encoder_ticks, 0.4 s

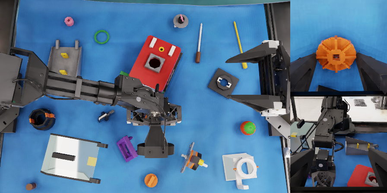R joints 1 -54 70 -1 -16 -1, 2 -181 292, 1 100 -1, 100 -1 3, 68. L joints -7 38 -11 -6 61 86, -44 -29 15, -1 0 -100, -2 100 0, 48. Camera -153 3 790, 22 -1 -97, 1 -100 1
2055,1431,2846,2032,1871,2032,68,1972,2476,1928,1978,2739,3029,48

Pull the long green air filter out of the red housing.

2055,1431,2846,2032,1871,2032,68,1972,2460,1922,1979,2764,3027,59
